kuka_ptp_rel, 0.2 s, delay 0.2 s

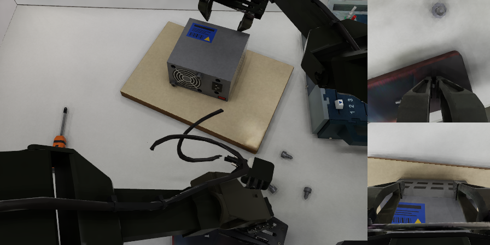R joints 19 52 -44 1 73 42, 566 -72 117, 15 9 -98, -37 -92 -14, 71. L joints -73 29 21 1 40 -53, 111 -82 26, 1 0 -100, -38 -92 0, 3. Camera 22 -6 677, 44 4 -89, 2 -100 -4

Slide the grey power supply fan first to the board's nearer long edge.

R: PTP_REL {A1 -0.13, A2 1.06, A3 0.49, A4 0.28, A5 -1.58, A6 -0.02}
L: GRIP(0.0)
